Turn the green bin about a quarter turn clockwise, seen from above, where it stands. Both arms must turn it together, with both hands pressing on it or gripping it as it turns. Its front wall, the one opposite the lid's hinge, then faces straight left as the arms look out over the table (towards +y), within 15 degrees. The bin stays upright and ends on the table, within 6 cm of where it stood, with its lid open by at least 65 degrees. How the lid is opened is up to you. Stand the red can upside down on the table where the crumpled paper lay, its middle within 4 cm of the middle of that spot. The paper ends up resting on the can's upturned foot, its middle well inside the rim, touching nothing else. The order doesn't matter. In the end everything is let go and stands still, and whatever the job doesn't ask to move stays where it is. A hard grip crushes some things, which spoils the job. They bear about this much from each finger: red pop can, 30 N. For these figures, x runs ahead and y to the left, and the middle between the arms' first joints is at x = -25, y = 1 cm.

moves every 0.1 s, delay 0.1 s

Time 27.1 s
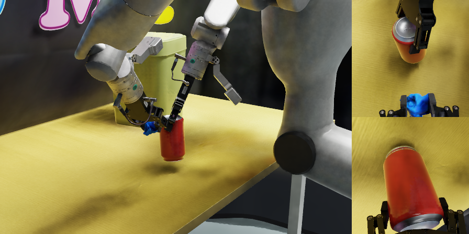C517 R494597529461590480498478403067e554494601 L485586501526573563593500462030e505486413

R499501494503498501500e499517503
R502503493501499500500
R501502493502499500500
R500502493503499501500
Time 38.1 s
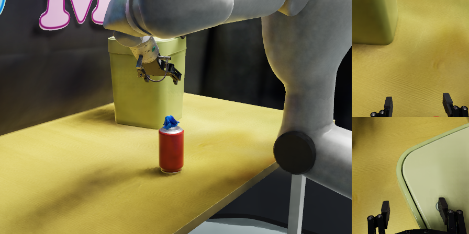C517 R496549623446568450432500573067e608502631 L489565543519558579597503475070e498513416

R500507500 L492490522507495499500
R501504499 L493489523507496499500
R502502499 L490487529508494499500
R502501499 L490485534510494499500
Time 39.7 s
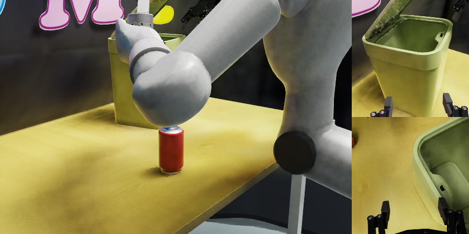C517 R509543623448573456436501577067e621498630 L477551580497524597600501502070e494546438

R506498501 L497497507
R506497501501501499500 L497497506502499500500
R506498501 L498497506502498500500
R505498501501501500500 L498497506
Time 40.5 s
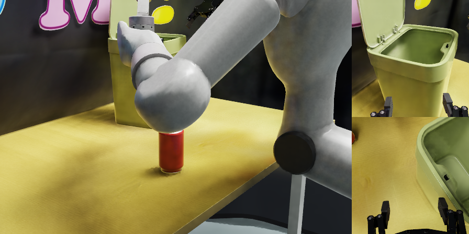C517 R514542623449575458438501578067e625496629 L476548584495519598600500505070e495549443

hold
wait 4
R497502505500499500495 L503502505501497500500
R494505510501499500495 L507504510501495500500
R488510517501498500492 L518508520503492500500
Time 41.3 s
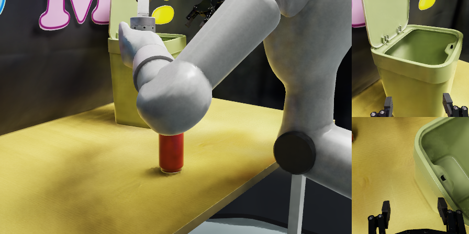C517 R513541625449576459437500578064e623495629 L475549585491518598600501509070e496552445

R485514522500497499492 L522510526504489501500
R487513518500498499494 L523509522504492499500
R488513515 L521508521504492499500
R488514516500498499500 L520510525504489500500
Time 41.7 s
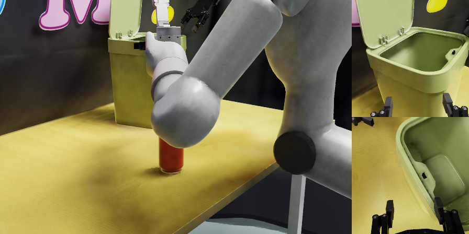C517 R507546633450576458435499576055e614495630 L481552595474513596597502526070e503561455

R489514515 L523511525504491500500e527525531
R491516508 L519511524504491500500e528521531
R493519504500499499500 L513512525503489499500
R496520500 L506509522502494499500
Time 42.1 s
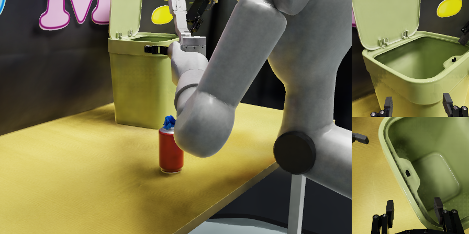C517 R503551638451576458434499575055e608497630 L487557605459508591591501541070e511569465

R497519498 L497503516
R499515497500500500495e497498500 L491500508
R500511497499500500495e498496499 L493498505
R500504499500499500492 L496499502
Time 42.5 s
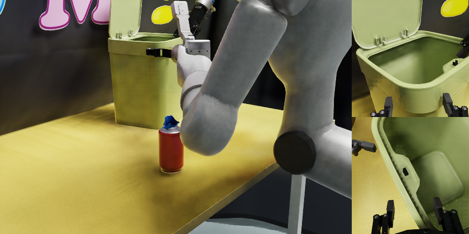C517 R503557637452577457433500575051e606497630 L486558609458507591591500542070e513570471

R499500500500500500492 L498499501
R500500500500500500492
R500500500500500500492
R500500500500500500492
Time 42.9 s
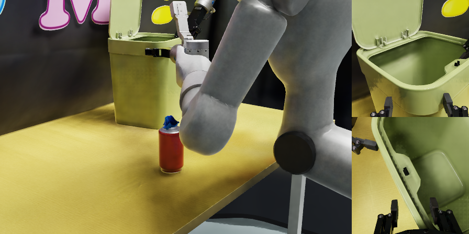C517 R502557637452577457433499574041e606497630 L486558609458507591591500542070e513570471

R500500500500500500493
hold
hold
hold
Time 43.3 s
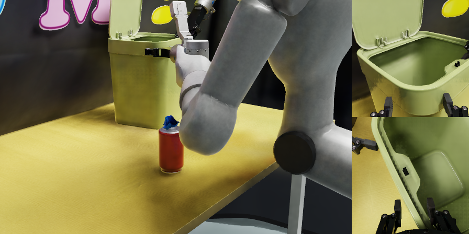C517 R502557637452576457433499574035e606497630 L486558609458507591591500542070e513570471

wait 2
R501500498 L498499499
R501500496 L495499498
R501500491500500500495 L490500496499502500500
R501500488500500500495 L486500494499503499500
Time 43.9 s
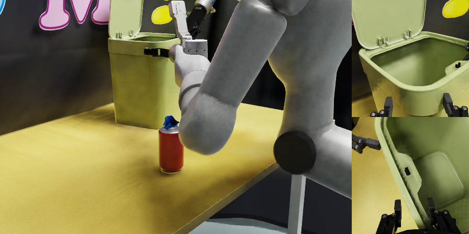C517 R502557635452577458433499575034e607497630 L484558609460507591592500540070e512569470

R500500484500500500495 L481500493498503500500
R499500484 L481500493498503500500
R498499483499500500493 L479500493498503500500
R497499483499500500495 L478501494498504500500
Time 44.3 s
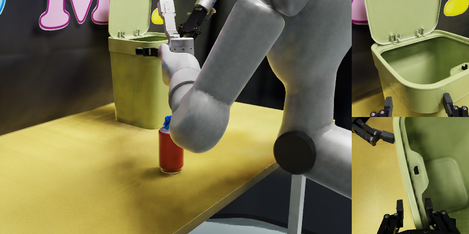C517 R502558629452577458434499575028e609496630 L478558607465509593594499535070e508567468

R494499482500501500492 L477502495498504500500e492495495
R492498482500503500492 L477501496498503500500e493495497
R491498482500507500492 L477502497498502500500
R490498482500511501492 L477501498498503500500
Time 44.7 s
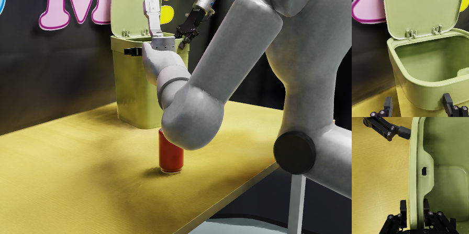C517 R499558623450577461438500579020e610496630 L469558605471512595596499530070e504564466

R489498482500514501492 L476501500498504500500
R489498481499515501495 L475501501498503500500
R488498481499515500495 L476501503498503500500
R487498481499515500506 L477501504498503500500
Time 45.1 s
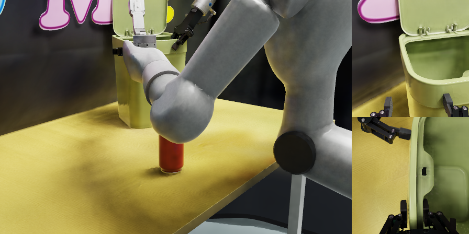C517 R494558618442577475459499591020e612498630 L461558606477514596597499524070e499560468

R485499482499516501500 L477501505498503500500
R484499483499516501500 L477501506498503500500
R484500484499515500500 L479501508498503500500
R483500485499515500500 L481500510498504500500
